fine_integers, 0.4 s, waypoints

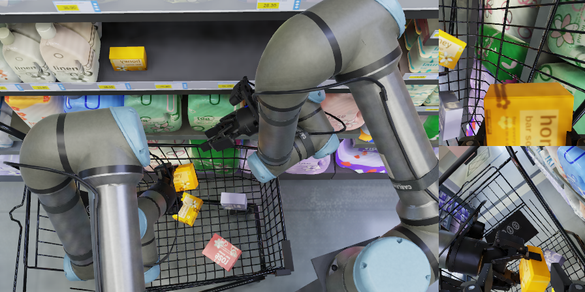R 453 -105 -247, 7 85 -52, 71 -41 -57, 61. L 430 -6 -407, 50 -44 -75, 83 -1 56, 65. Camera 0 -11 920, 34 -10 -93, -31 -95 -2
45333,-10508,-24680,-20161,-7955,-5386,6141,42954,-552,-40677,18380,15707,1330,6503

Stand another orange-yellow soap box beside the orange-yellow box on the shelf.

43938,-9629,-26880,-20196,-7798,-5231,6226,44540,-1493,-32477,18710,11816,4001,2560
